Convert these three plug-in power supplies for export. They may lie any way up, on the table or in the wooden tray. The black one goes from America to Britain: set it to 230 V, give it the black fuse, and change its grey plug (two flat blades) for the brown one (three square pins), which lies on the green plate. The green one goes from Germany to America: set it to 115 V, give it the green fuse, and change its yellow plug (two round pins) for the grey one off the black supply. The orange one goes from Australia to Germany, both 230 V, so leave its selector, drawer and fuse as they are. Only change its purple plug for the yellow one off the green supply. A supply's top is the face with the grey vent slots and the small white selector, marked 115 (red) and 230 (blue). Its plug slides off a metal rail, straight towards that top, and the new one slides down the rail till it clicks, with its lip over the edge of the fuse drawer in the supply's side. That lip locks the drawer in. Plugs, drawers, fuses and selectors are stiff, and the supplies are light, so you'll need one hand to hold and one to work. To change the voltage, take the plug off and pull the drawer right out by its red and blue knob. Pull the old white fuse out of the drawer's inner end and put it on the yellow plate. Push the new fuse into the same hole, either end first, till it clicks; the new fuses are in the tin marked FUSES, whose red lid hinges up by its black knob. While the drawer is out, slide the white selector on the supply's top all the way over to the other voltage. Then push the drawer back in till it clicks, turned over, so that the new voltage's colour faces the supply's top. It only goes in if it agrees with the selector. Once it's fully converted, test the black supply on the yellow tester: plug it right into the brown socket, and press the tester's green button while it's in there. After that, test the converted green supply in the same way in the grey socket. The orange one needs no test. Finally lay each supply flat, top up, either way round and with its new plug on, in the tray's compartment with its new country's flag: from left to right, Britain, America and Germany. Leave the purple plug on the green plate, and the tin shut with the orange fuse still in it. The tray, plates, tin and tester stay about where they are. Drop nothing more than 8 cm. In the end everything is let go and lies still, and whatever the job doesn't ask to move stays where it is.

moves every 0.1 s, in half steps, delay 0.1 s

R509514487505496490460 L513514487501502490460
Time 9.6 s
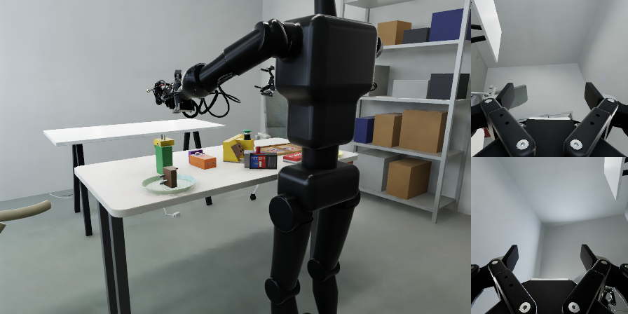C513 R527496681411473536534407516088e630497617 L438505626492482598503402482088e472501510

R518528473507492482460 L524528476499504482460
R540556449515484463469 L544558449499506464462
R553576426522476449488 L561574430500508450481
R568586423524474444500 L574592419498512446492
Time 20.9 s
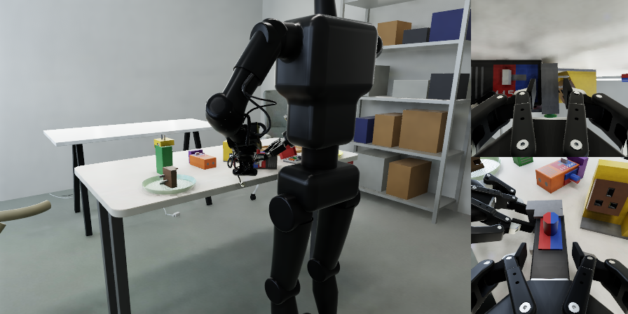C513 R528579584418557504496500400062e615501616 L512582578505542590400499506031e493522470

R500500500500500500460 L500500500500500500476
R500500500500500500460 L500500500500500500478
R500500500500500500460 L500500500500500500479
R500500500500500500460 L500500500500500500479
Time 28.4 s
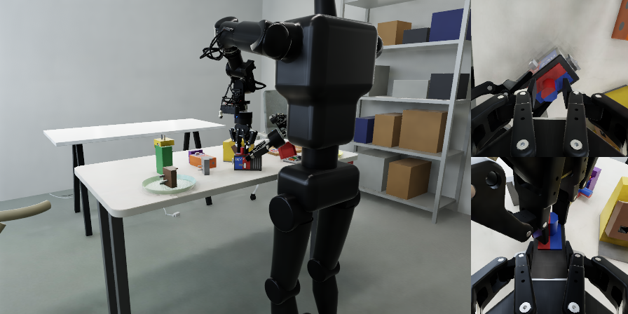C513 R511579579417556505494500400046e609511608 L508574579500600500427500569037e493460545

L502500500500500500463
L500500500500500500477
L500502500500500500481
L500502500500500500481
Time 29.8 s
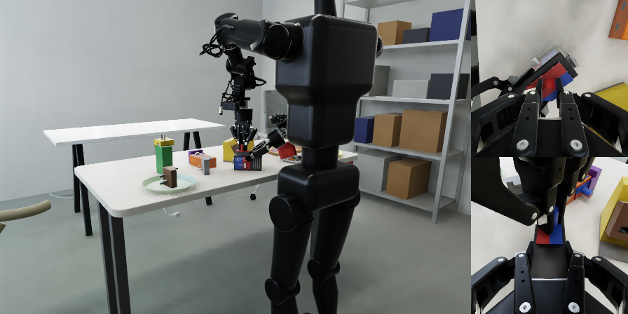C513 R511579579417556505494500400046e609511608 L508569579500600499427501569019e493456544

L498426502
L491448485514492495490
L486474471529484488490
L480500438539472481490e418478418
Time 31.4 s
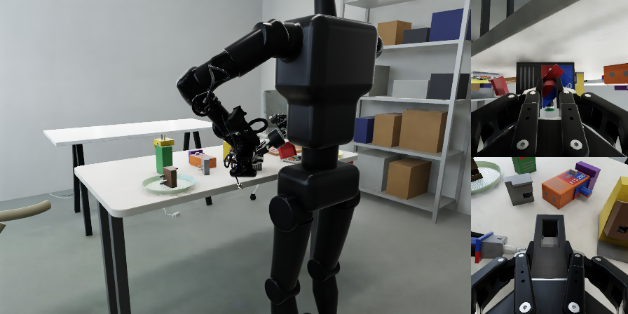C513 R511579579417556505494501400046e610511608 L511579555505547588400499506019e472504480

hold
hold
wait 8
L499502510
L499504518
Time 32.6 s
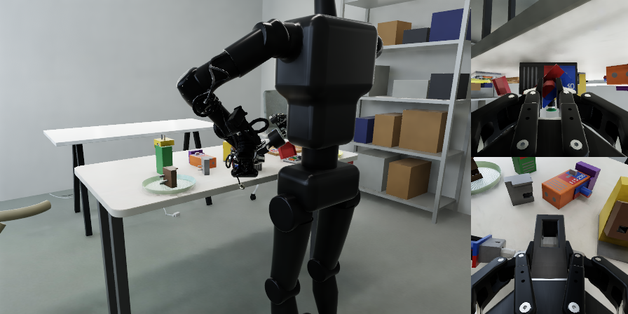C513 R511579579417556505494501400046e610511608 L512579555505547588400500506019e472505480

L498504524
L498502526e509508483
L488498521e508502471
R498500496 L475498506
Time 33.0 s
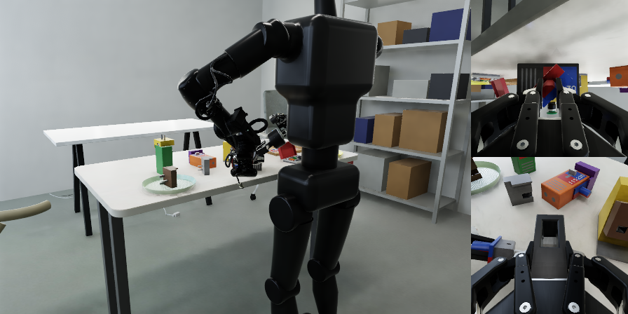C513 R511579580417556506494501400046e610511608 L512580559506548588400500507019e473505480

R500500494 L468498506
R500500494 L468496506
R500500494 L466498506e500490478
R500500494 L466498506e502492476
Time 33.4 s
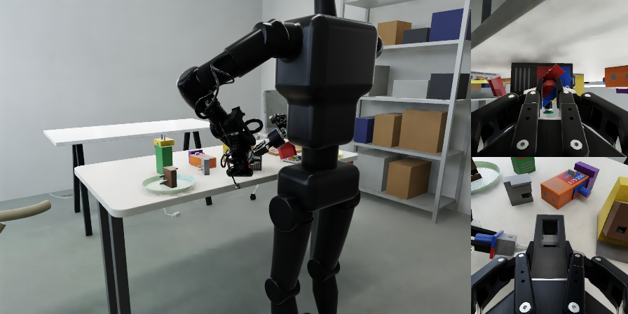C513 R511579580417556506493501400046e610511608 L508580559508547588400501508019e472504478

R501500492 L472498504
R501500492 L482500503
R501500492 L490500501
R501500492 L490500501
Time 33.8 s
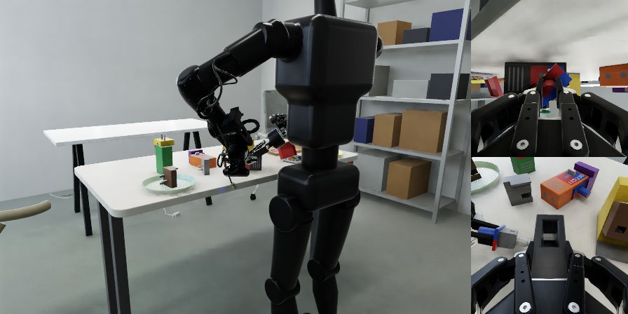C513 R511579580417556506493501400046e610511608 L506580559507547588400500508019e473503475

R501500492 L490500501
R501500492 L490500501
R501500492 L490500501
R501500492 L494500502
R501500492 L496500502
R501500492
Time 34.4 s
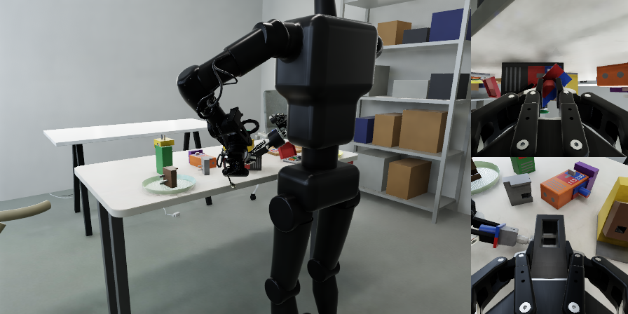C513 R511579580417556506493501400046e610511608 L504580559506547588400500507019e473503475

R501500492
R501500492
R501500492
R501500492 L496500502
R501500492 L490500501
R501500492 L492498501
R501500492 L492498501
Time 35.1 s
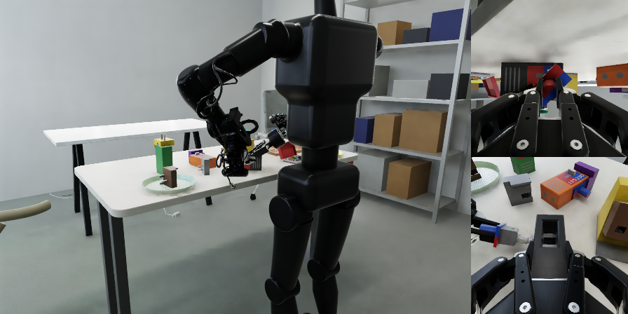C513 R511579580417556506493501400046e610511608 L504580559506547588400500507019e473503475

R501500492 L494500502
R501500492 L496500502
R501500492 L496500502
R501500492 L496500502
R501500492 L496500502
R501500492 L496500502
R501500492
R501500492
R501500492
R501500492
R501500492
R501500492498498500515 L501492484
R501500492498498500515 L508484469
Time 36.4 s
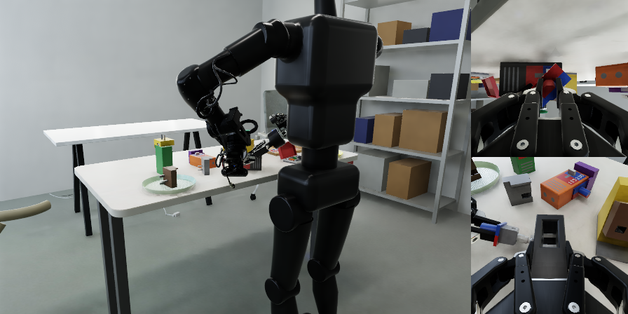C513 R511579580417556506494501400046e610511608 L503579559505547588400500506019e472502475

R517480493498500500513 L518468469498504502490
R526450500 L529452480500508502490
R535426511492504497500e556476524 L530450506509520519490e502484476
R537406519484508493500e564468527 L534462523516532533490e507500482
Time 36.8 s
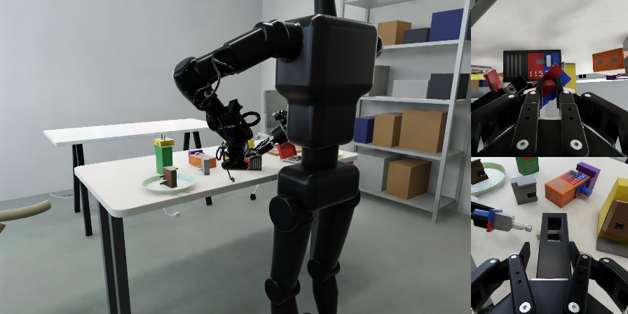C513 R516574578419558504494499400059e613508610 L505571556505545589401494509019e471498471

R524392536465520483500 L538472529519538541490
R509384547452528476500 L540482531519542545490
R502402554453538483500 L539482537521544548490
R510434551455544485500 L539482537523544550490e503514512
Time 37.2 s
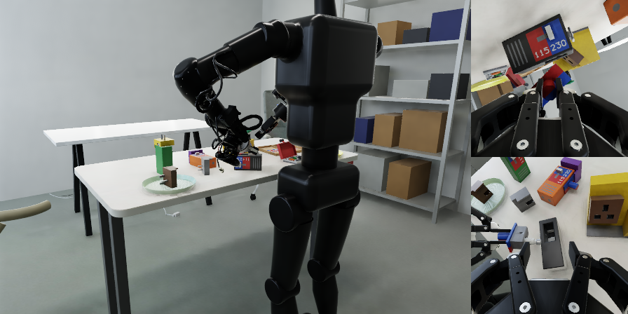C513 R522556583429571497476472407059e621499617 L510565563517535592414460531019e471499471

R523478546459550487500 L539482537523544550490e503514512
R527502548465556489500 L535486537521542548490
R536518535463558485500e505460510 L537484539521542550490
R532514532463558485500 L537482539522544552490
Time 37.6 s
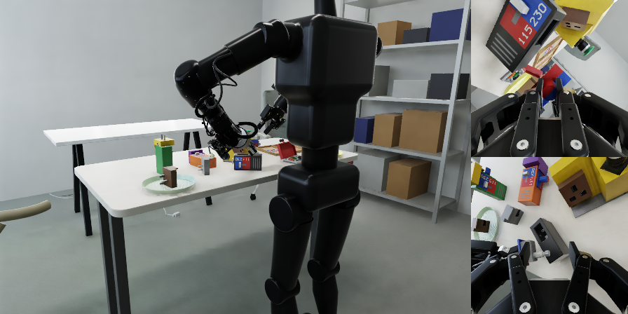C513 R528553590437578498440450437059e623488621 L516561572533530590448427544019e471500476

R524498526463558487500 L539482537523544550490
R521490522461560487500 L535484537523544550490
R515480515463558489500 L535484537521542550490
R511476515463560491500 L533486536521540548490
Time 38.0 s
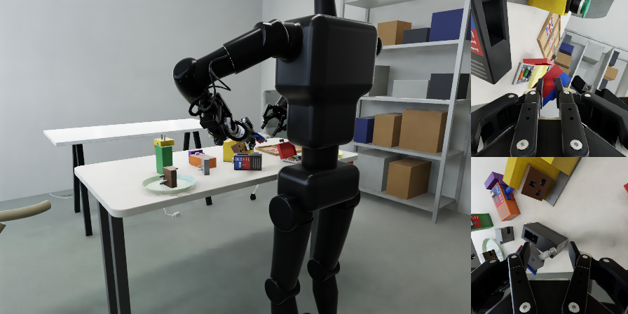C513 R535554593446584498417446486059e624484622 L523556580549530582493408538019e468498485

R513484513466562498500 L526490524516530535490
R517496511468562502500 L519496513508520523490
R524516504469562508500e528494498 L514504503503512512490
R524526506473564512500e485420515 L510506499500506504490
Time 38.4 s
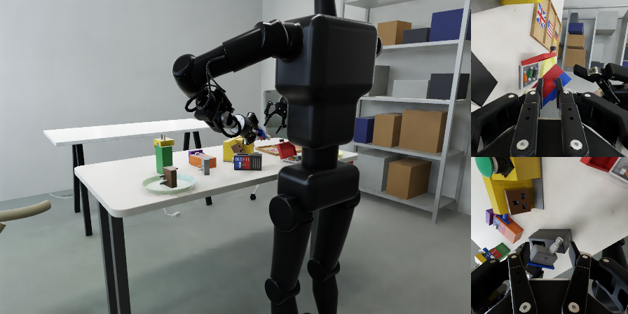C513 R538553594447585498421451536059e626485621 L526553585556534576520406527019e466496492

R528524522483558509500e477426512 L508508495
R530522532490554505500e487460507 L509508493e502508494
R524516530496536502500e494482502 L509508493e502508494
R511506513502510500500 L507508492
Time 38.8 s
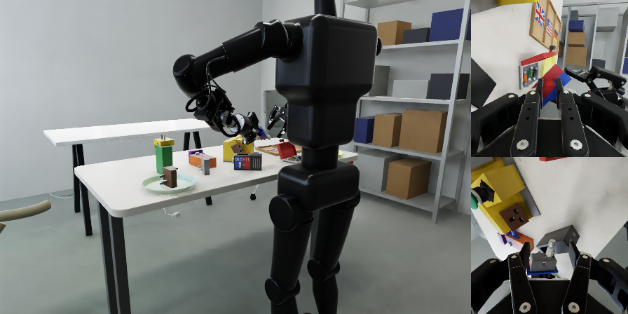C513 R541557594442581505440454565059e625478623 L526553585557534575521406527019e466496492

R500496506 L506504496
R500496506 L504502498
R500498506
R498498506
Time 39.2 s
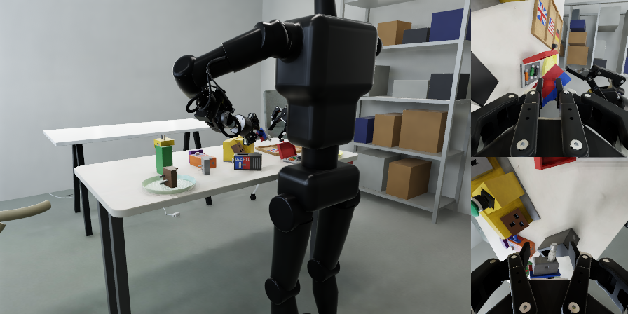C513 R542557595442581507442453567059e624477623 L527554585557535575522406527019e467496492

R498498506
R498498504
R500498504
hold
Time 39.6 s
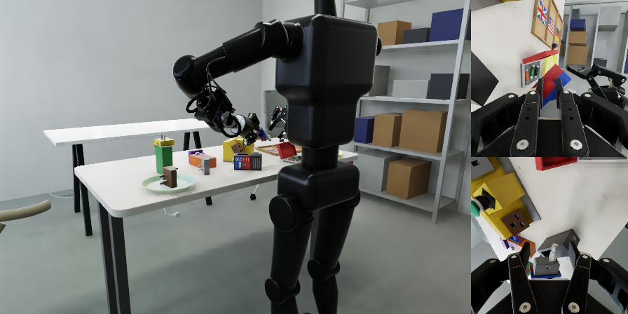C513 R542557595442581507442453566059e624477623 L527554585557535574522406527019e467496492

hold
hold
hold
R482510493495496492485
R465522487489494485485
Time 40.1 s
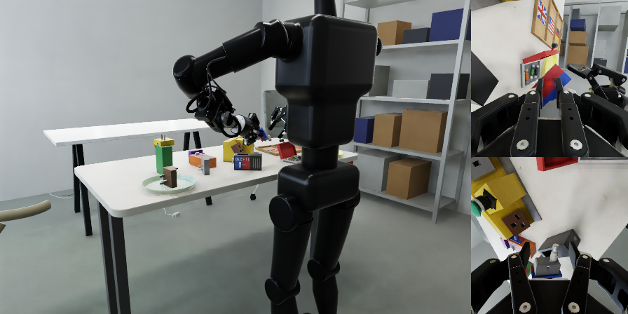C513 R542558595444582506441454567057e623477623 L527554585557535574522406527019e467496492

R457522487493496491490
R465524489e442490498
R485518489e462486497
R496506498
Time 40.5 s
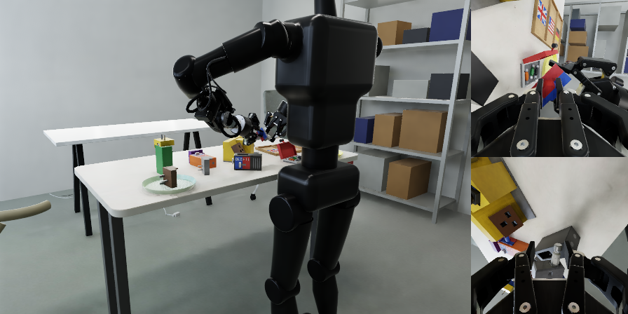C513 R535562593448585502438460568045e614476623 L527554585557535574522406527019e467496492

hold
hold
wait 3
R500500500500498500460
R500500500500498500460
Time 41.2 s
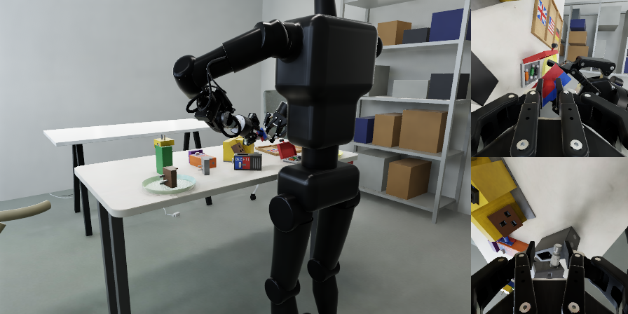C513 R535562593448585501437460567039e612475623 L527554585557535574522406527019e467497492

R500500502500500500468
R496496504500500502487 L504500496
R496496504500500502488 L504500496
R496496504500500502488 L504500496
